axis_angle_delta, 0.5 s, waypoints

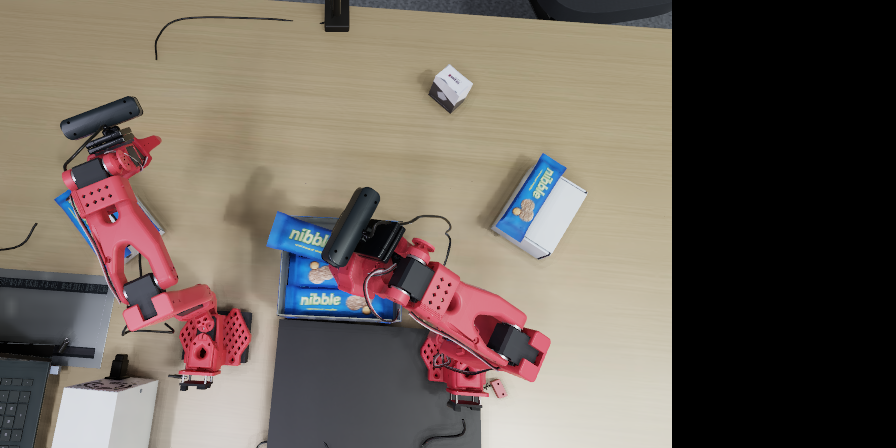R 100 4 175, 23 46 -86, -97 22 -14, 35. L 227 307 154, 46 25 -85, -62 78 -10, 49. Camera 3 -3 700, 25 2 -97, 7 -100 0

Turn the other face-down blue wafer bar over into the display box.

right position: 0.2 -0.8 -1.0; rotation: -0.81 0.01 0.58 11.8; gripper: 2.8
left position: -3.1 4.8 -4.2; rotation: -0.23 0.91 0.33 12.0; gripper: 5.0
